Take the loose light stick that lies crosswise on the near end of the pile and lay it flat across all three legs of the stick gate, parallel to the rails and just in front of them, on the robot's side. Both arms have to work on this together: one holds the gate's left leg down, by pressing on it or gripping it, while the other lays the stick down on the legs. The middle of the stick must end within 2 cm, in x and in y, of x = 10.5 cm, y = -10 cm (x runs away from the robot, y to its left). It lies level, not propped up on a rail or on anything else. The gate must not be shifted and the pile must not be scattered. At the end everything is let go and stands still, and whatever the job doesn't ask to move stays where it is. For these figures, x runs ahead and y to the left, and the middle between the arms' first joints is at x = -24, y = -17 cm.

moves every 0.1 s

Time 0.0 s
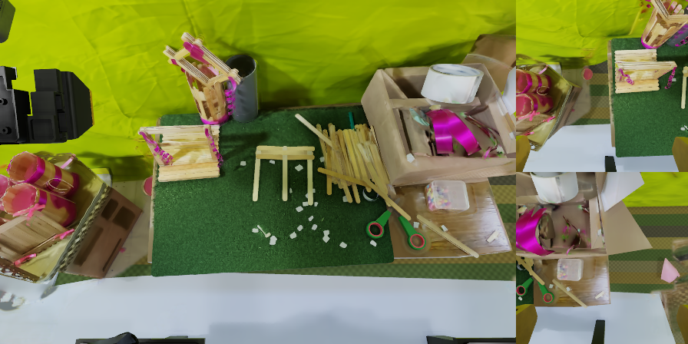C568 R614580298497589545600502501094 L439578300501587549600498502094

R485503501500495500488 L510507499502502499484
R470506503499491499488 L520514499504505499484
R460508504499488499494 L529517497507506498493
R460508505501488499488 L531514495509506498484
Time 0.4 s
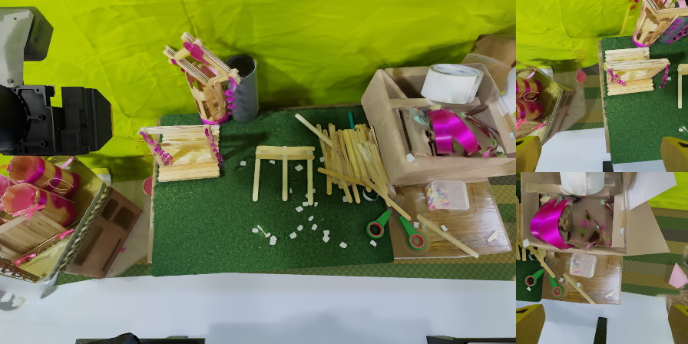C568 R603582298491590542599503514079 L445584301505586551600497496075

R462509506501489498488 L531514494509506498484
R462510505500490498494 L530516495508506498492
R462511506501490498488 L529518496507506498484
R463514508500490498488 L527519496507505498484
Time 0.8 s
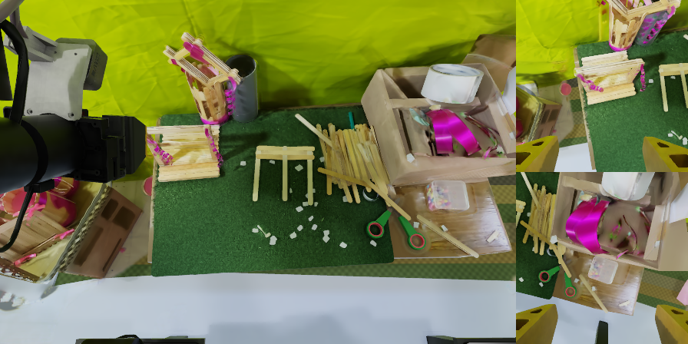C568 R589586300486590540595502530062 L456591300512581557599495487051

R463516508499490498494 L526519496507505498493
R463517509499489498488 L526519497507505498484
R463518509500489498488 L526519498507505498484
R463519508500489498494 L525520498507505498492
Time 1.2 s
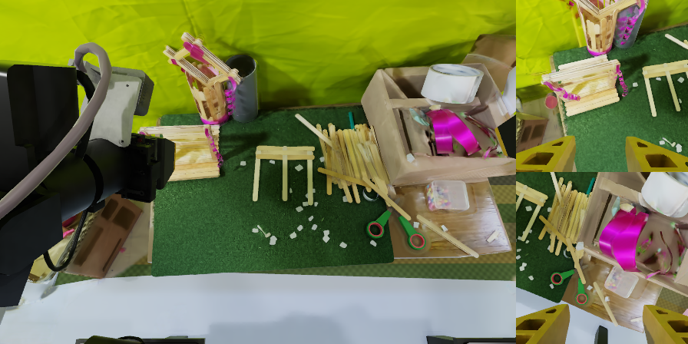C568 R576592302481591536590501544048 L465599300518576562597494478032

R464520508499488498487 L524521498507504498484
R464521508499488498487 L523521498507504498484
R464523508500487498494 L523522498507505498492
R463524507500486498488 L522522499507505498484
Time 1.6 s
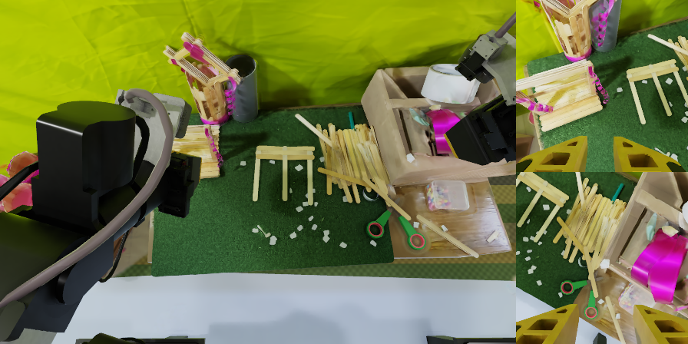C568 R564599305477592532583501556032 L474608299525571566595494471009

R464525507499485498488 L522523499507505498484
R464526507499485498494 L522523499507505499500
R465528507499484498500 L521524499506505499500
R465529506500484499500 L521524500507505499500
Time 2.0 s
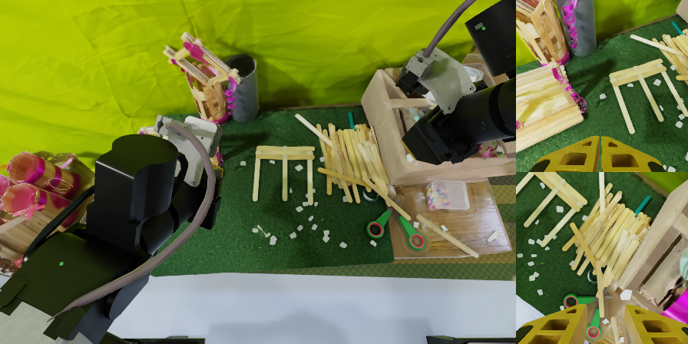C568 R553608308476593528574499567024 L482616300532564570593494463000

R466530505499483499500 L520525501506505499500
R467532504498483499500 L519529501505505499500
R467534504498483500500 L519531501505506500500
R468534505499483500500 L519531501505506500500
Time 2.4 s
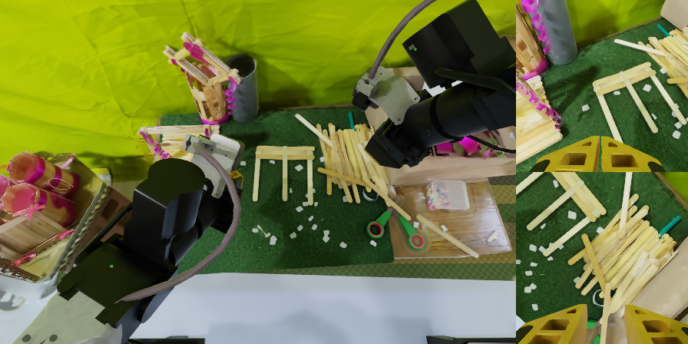C568 R544619311473594523563499578024 L489625301538557573590495456000

R471536503499482500500 L518533500504506500500
R474538502498482500500 L516533501505506500500
R477538501498483500500 L514532500504506501500
R482527499498486500500 L510524498502505502500
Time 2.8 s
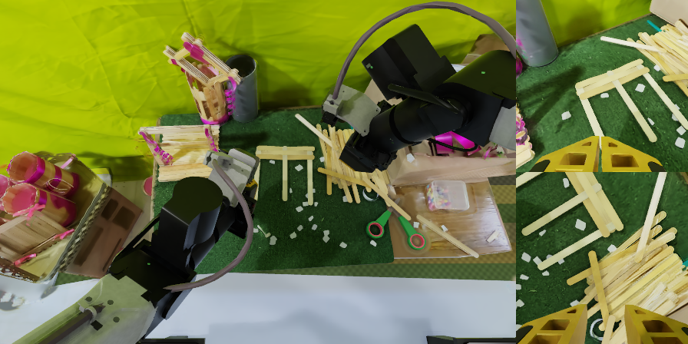C568 R537631313472594518551499586024 L495636302544552573587495451000

R486524497498487501500 L508520498502506502500
R488520499499489501500 L508514501504506501500
R489521499499490501500 L507516500504506502500
R492521498498491501500 L506516499502505502500
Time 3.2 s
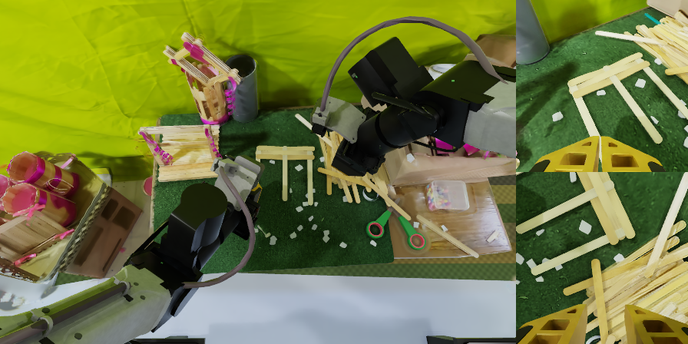C568 R535637313471594515543499590024 L496641303546549574586497449000

R492518497499492501500 L506513498502505502500
R492514498499493501500 L506509499502505501500
R493512498499493501500 L506508498502505501500
R493512499499494502500 L506507498502505501500
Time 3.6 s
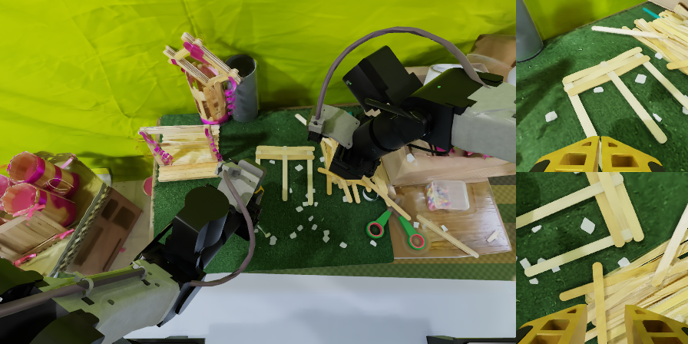C568 R534641313471595513539499592024 L497644303547548574585498447000

R492511499499494502500 L505507498502504501500
R493512498498494501500 L505507498502504501500
R494510498498495501500 L504505498501504501500
R494506499499497502500 L504503497500504501500
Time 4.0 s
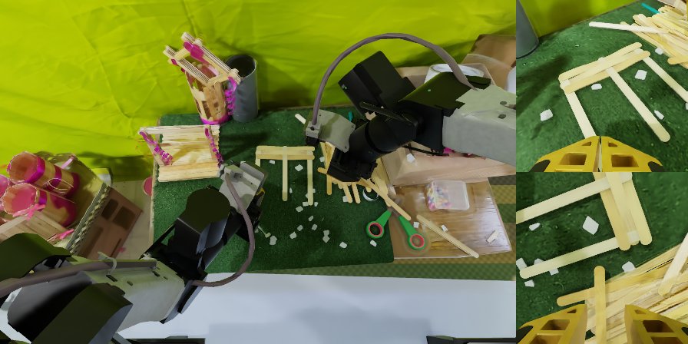C568 R534644313471595511535500594024 L498646304548548574584499446000

R494501500500498502500 L504499498501503500500
R494501500500498502500 L503499498501503500500
R495501500500498502500 L503499499
R495501499500498502500 L503499498
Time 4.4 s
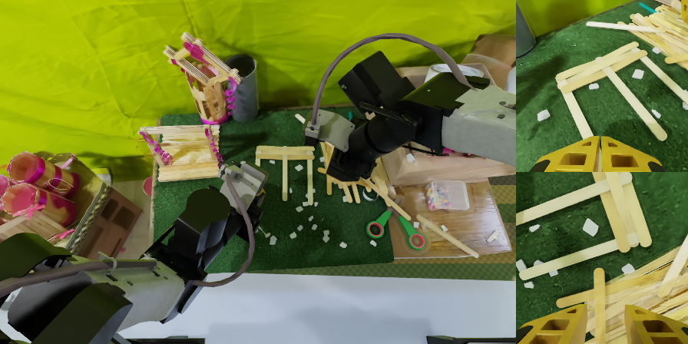C568 R533644313470595511535500594024 L498646303549548573583499445000

R495501499 L502499499
R497502498
R498502499
R499501499
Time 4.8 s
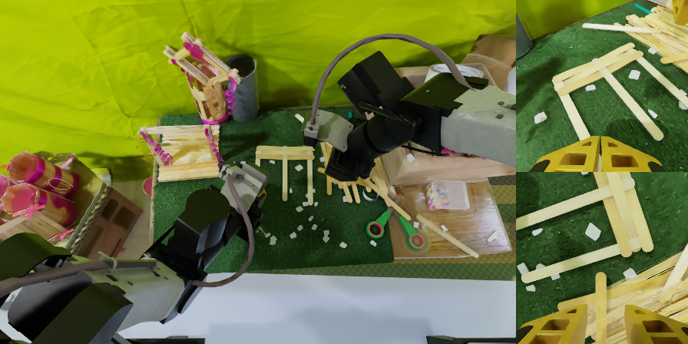C568 R533644313469594511534501594024 L499646303550547572583499444000

hold
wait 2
R497507500 L500503501
R495513499 L500504502501500500500
R495517498 L499506501
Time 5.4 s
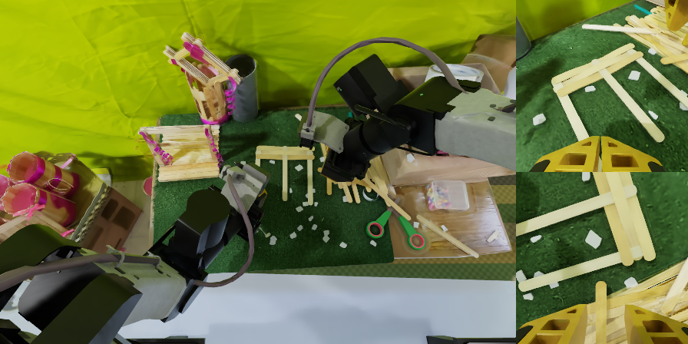C568 R531646314468594511533500595024 L499646303550546573582499443000

R497517496 L499506501
R498513498 L500505500500500500500
R499510499 L500503501
R500506500499503500500 L499502501
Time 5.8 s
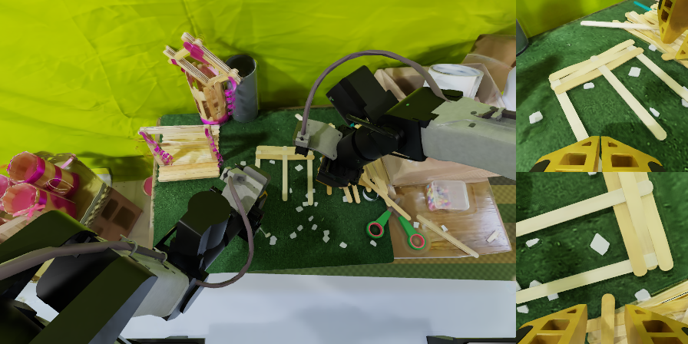C568 R530650313468594510531500595024 L499648303551546573582500443000

R501507500499503499500 L499504502501500499500
R502507500499503499500 L499506503
R502509500499503499500 L497511502500499500500
R502508500499503499500 L496508502
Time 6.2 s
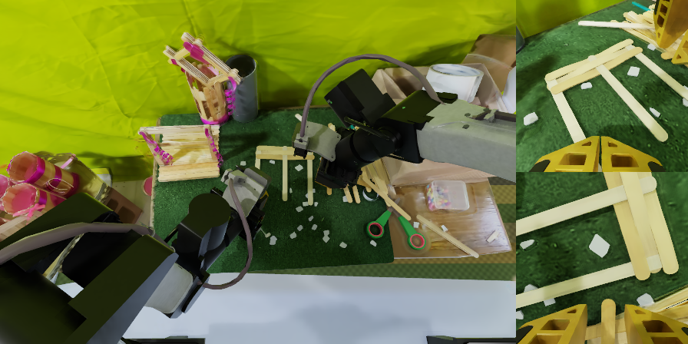C568 R529652313468594510532501595024 L500650304552544573582500442000

R502505500 L496504502
R502503500 L496501503
R502501500 L496500503
R502501500 L496500503
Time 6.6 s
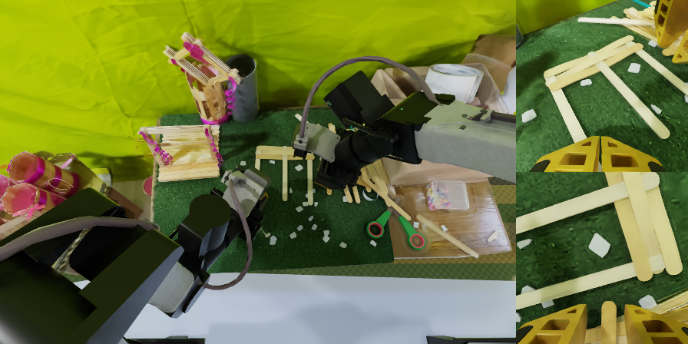C568 R530653313468594510532501595024 L499650304552545573582500442000

R502501500 L497500503
L498500502
L498500502
L499499502
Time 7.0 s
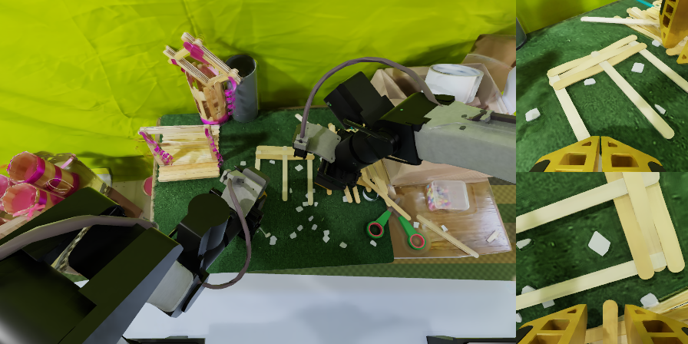C568 R530653313468594509534502594024 L499650304551545573582500443000

L499499501
hold
hold
R501500501501500500495 L500499501501500499506
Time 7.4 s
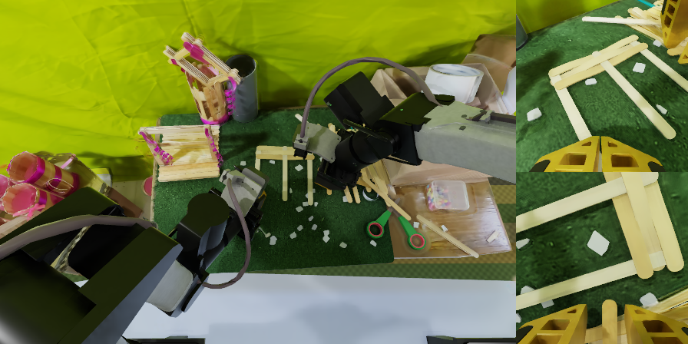C568 R530653313469594510534502594023 L499650304551545574582500443000

R501500501501500500495
R501499500500500500492
R500498501501500500492 L500502499
R500498501501500500493
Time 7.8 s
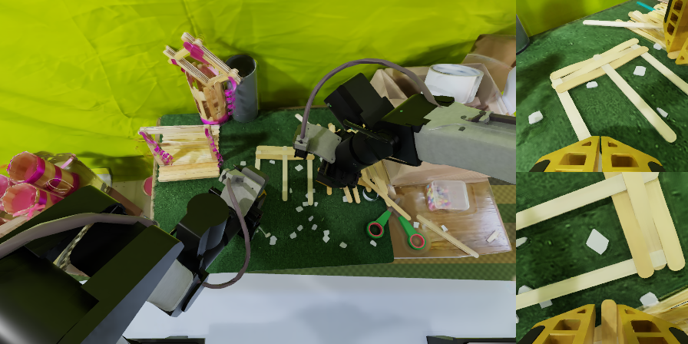C568 R530654313469595510534501594012 L499650304551544574582500443000

R500498501500500500495
R499498500500500501495
R499498501500500501495
R499498500500500501495
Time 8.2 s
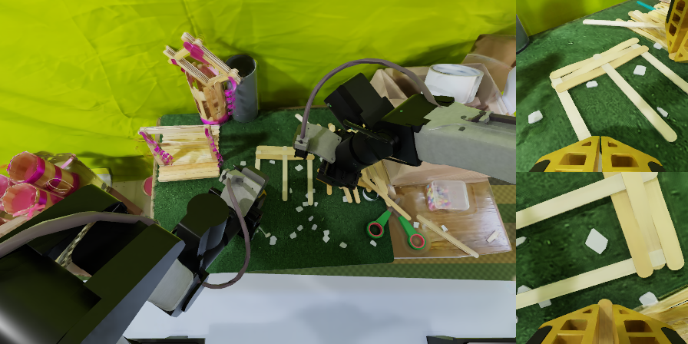C568 R530654313469595510534501594006 L499650304551544574582500443000

R499498500500500501495
R499498500500500501495
R496496501500500501506
R493494503
R481489505500495501500
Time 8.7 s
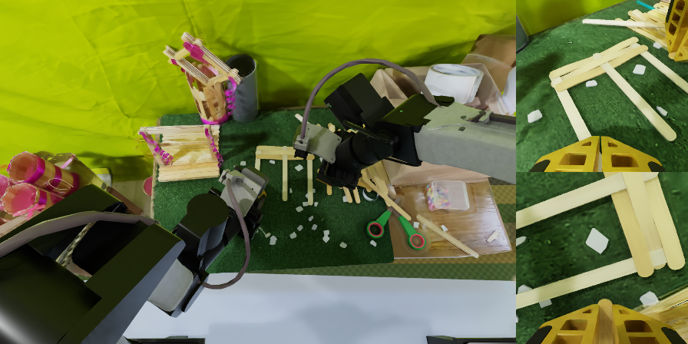C568 R530653312470595509534502594006 L499650304551544574582500443000

R469485507501490502500
R458487509502486504500 L498502499499500501500
R456493505501483504500 L497504499498500502500
R459498502500483504500 L497506498497500502500
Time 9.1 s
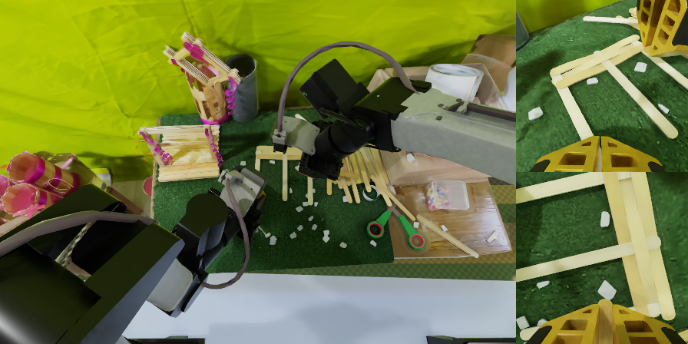C568 R519649315467594507524501597006 L498651304551545573582499443000

R464500501500484504500 L497506498497500502500
R469499501500486504500 L498504498
R478499501500490503500 L499503499
R481500500500491503500 L499504498498500502500
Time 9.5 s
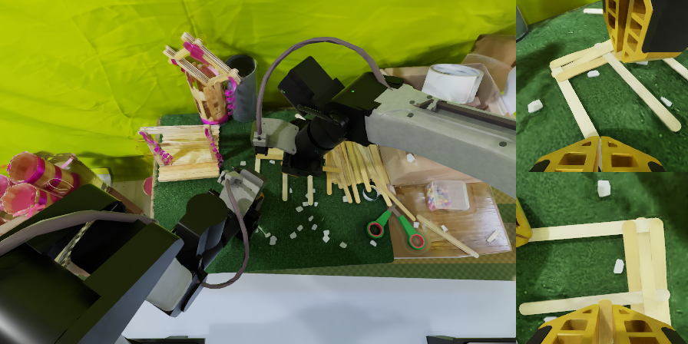C568 R511650315465593504513501599006 L498652304550547573582499443000

R483501500500492502500 L499504498498500502500
R482501500500492502500 L499504498
R483502499499492502500 L499502499499500502500
R484501499499493502500 L499503499
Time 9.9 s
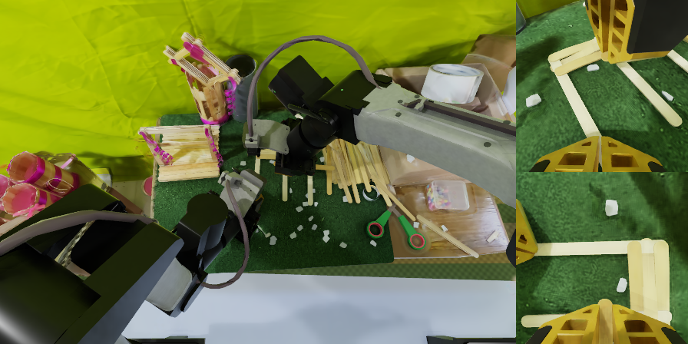C568 R508650315464593502508501600006 L497653303550548572583499443000

R485501500500493503500 L499503499
R485501499500493503500 L499503499499500502500
R486501499500494502500 L499504499
R489501499499495502500 L499504499
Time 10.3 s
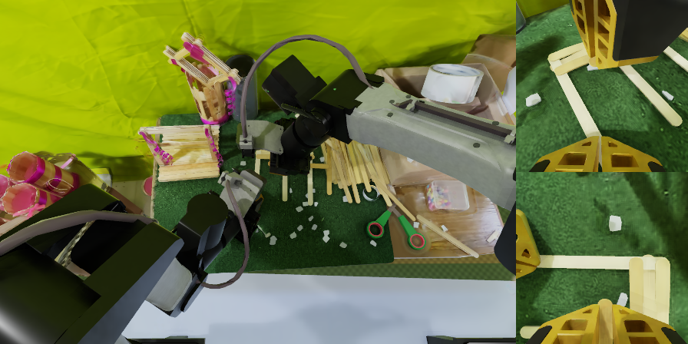C568 R505650315463593501504500600006 L497653303550549572583499443000

R492501499499496502500 L499504499
R493501500499497502500 L499504499
R494501500499497502500 L499504499
R494501500499497501500 L499503499
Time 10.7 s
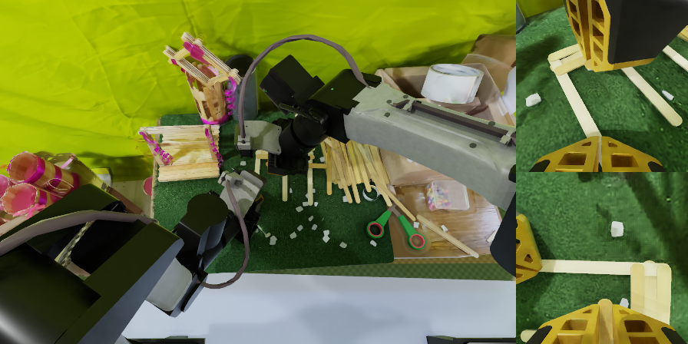C568 R504650315463593500503501600006 L497653303550549572582499443000

R496501500 L499503499
R497501500 L499503499
L499502499
L500502499
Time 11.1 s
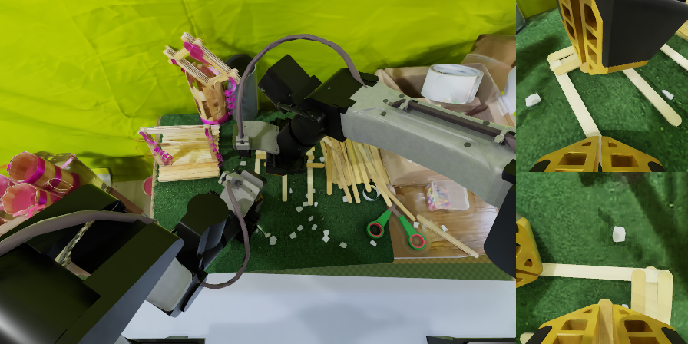C568 R504650315462593499501502600006 L497653303550549572582500443000

hold
hold
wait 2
R496502499
R492504499
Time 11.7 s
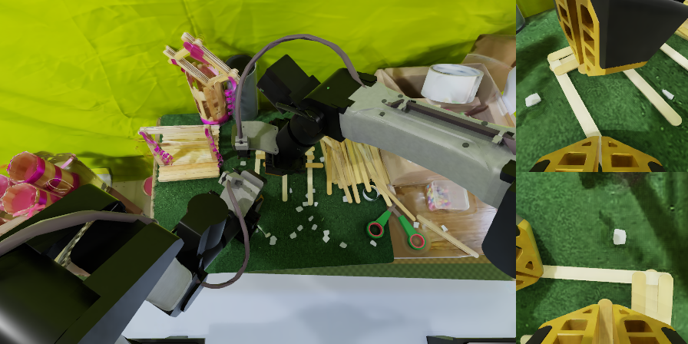C568 R503651315462592499500501600006 L497653303550549572582500443000

R491506498
R492506498
R494506499
R496503501
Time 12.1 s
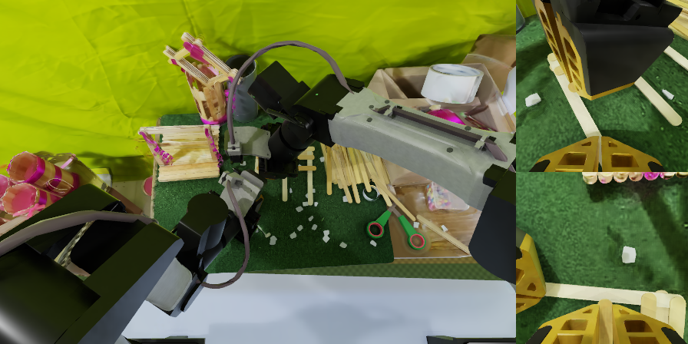C568 R500653314462593498498502600006 L497653303550549572582500443000

R497504502
R498506503500503500500
R499505503500503500500
R499503503
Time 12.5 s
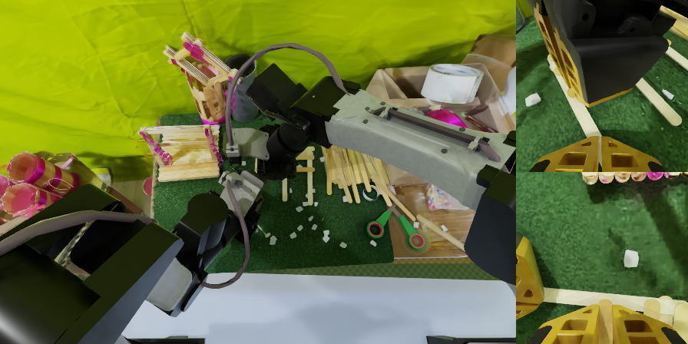C568 R499654314462593497498502600006 L497653303550549572582500443000

R499502503
R499502503
R499503502
R499503502
R500503502
R501503501
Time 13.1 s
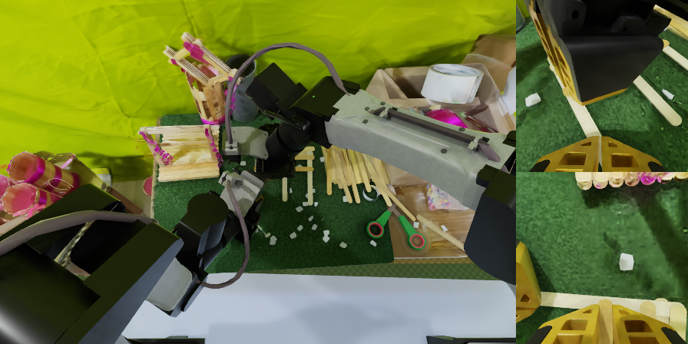C568 R499654315461592498500502600006 L497653303550549572582500443000

R502503500
R502503500
R502503500
R502503499
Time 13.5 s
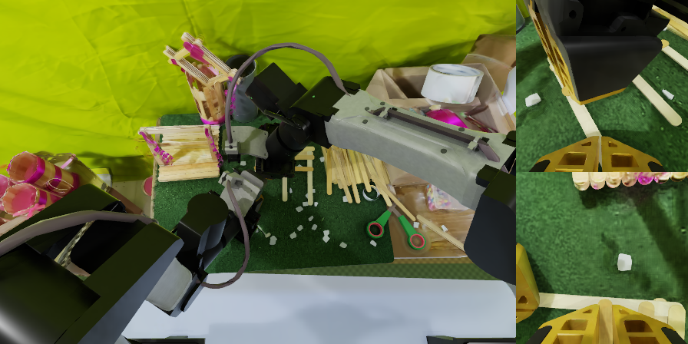C568 R499654315461592499501502600006 L497653303550549572582500443000

R502503499
R502503499
R502501499500500500514
R501501499501500500513
R502501498500500499509
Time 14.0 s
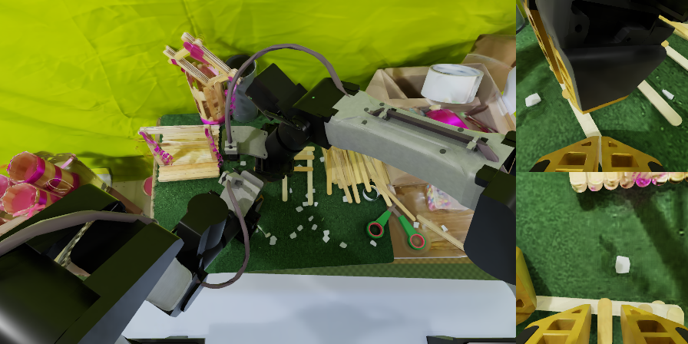C568 R498654315461592499501501600019 L497653303550549572582500443000

R503500498
R503500498
R503500499
R503499499
R502495499501500500500
R501491500
R500483501502500502500 L501495502501500499500
R499476502503500503500 L503490504504500497500
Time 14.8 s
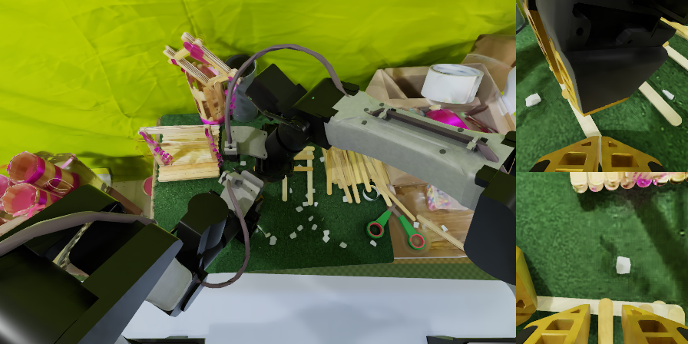C568 R498654315461592500501501600020 L497653303550549572582500443000

R498466503505500505500 L505483507507500495500
R497457504506500506500 L506479508508500494500
R503445505506500506500 L507474510510500492500
R510434505506500506500 L508470510512500491500
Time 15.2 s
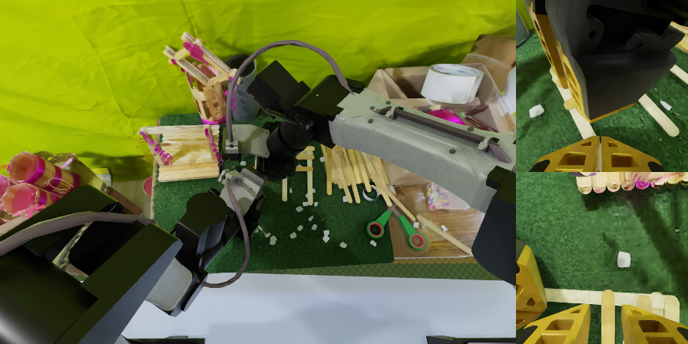C568 R499650314461592500501500600020 L498650305551544574582500443000

R509440506505500506500 L507474508510500492500
R516442507505499506510 L502474502506500494500
R525446507504499505510 L499470497504500495500
R531446507504499505515 L494457489505500495500
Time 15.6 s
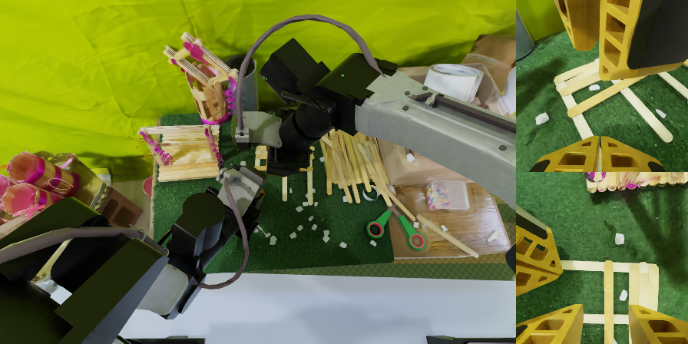C568 R505639314461592501502500600032 L498647304551543574582500443000

R530444506504499506511 L491446484507501494500
R520452504504498506510 L491452485508501493500
R512462501504497506505 L493460491508500493500
R507471499503497506500 L495475493505500495500
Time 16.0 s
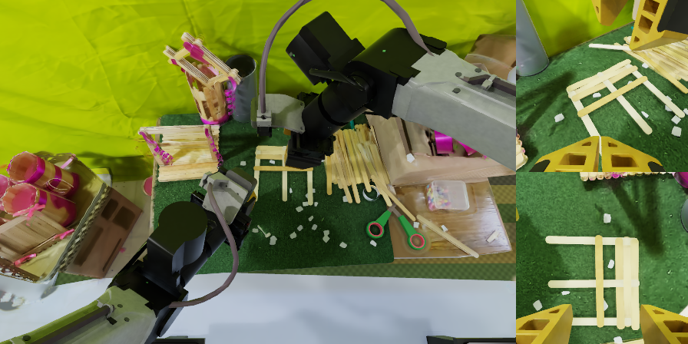C568 R511631316460592504503497600044 L494636298552541575583500443000

R506475498502497505500 L496480493505501495500
R505473500502498506500 L497480496505501495500
R505471501502498506500 L497482496504501495500
R505470501502498506500 L498482496505501496500
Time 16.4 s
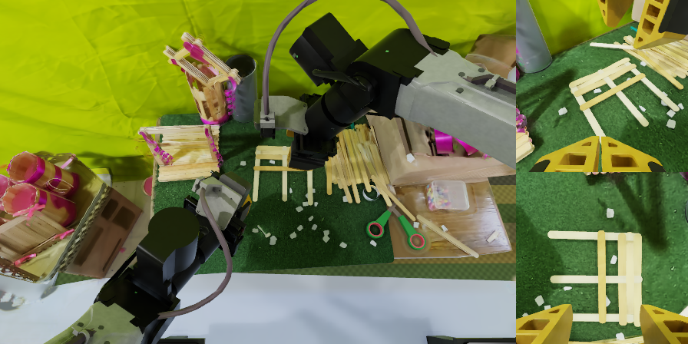C568 R513632315461592502502498600044 L492634296552541575583500444000

R504470501503498506500 L498481496505501495500
R503469501503498506500 L498484497505501496500
R502470501503498506500 L500485499505501496500
R502471501503498506500 L501488500504501496500
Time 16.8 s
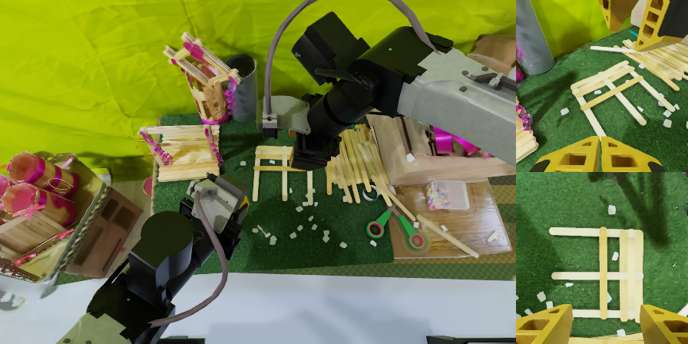C568 R513631315461592502502499600044 L492632295552540576583500444000

R501471502503498507500 L501489500504501496500
R501471502503498507500 L501489501504501496500
R501474501503499506500 L501489501504501496500
R500484500502499503500 L502490501504501497500
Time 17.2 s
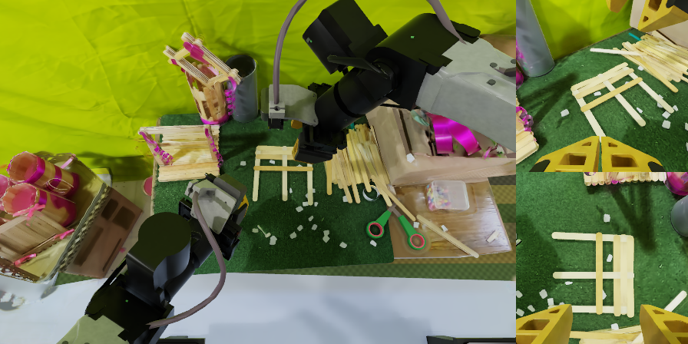C568 R514624316456590504501496600044 L492631295553538576582499443000

R499495499 L502493501503500498500
R499503499 L501496501
R498503501
R498503501
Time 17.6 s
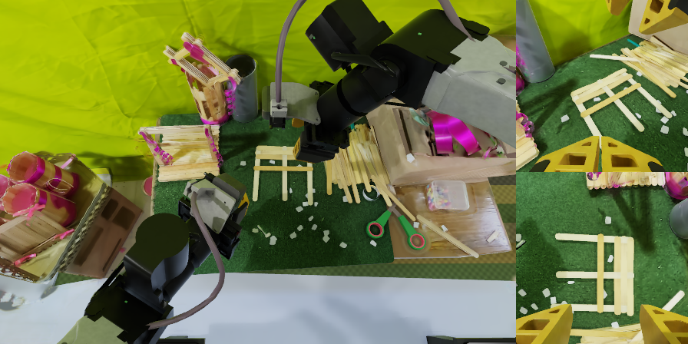C568 R514623315456590504501496600044 L492630295553536577582499443000

R499503501
R499503501
R499503501
R499503501
R499503501
R499503501
R499503501
R499502502
R500502502
R500502501
hold
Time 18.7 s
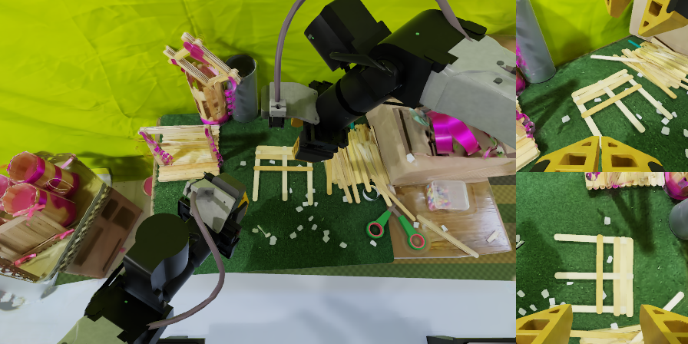C568 R514624316456590504501496600044 L492630295553536577582499443000

hold
hold
hold
hold
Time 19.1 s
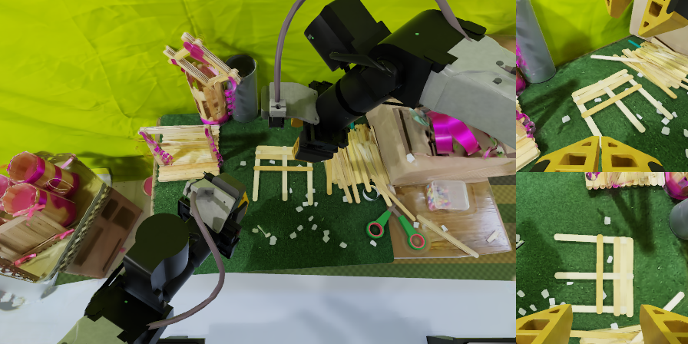C568 R514624316456590504501496600044 L492630295553536577583499444000

hold
hold
hold
hold
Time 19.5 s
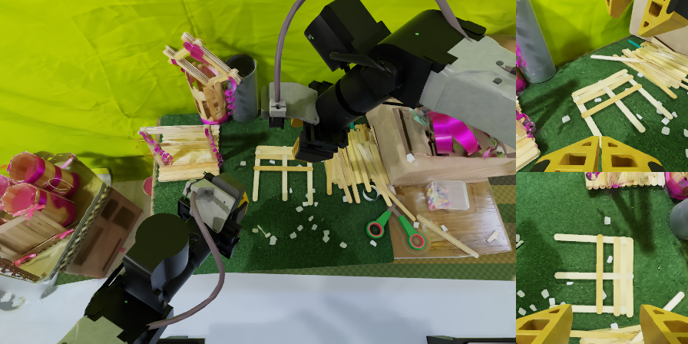C568 R514624316456590504501496600044 L492630295553536577583499444000

done
